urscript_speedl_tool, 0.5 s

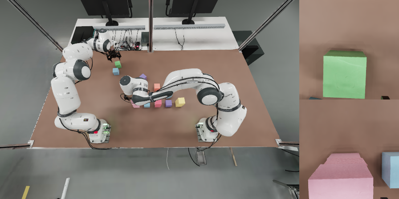R -143 869 323, 1 100 0, 100 -1 1, 85. L -392 921 834, 0 100 0, 95 0 31, 86. Camera 1031, 0 93 36, 100 0 0

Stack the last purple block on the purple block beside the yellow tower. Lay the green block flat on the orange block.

speedl(in_tool([0.101, 0.028, -0.067, 0.02, 0.08, -0.26]), a=5) # right
rq_move(0) # right
speedl(in_tool([0.000, 0.000, 0.000, 0.00, 0.00, 0.00]), a=5) # left
rq_move(1) # left
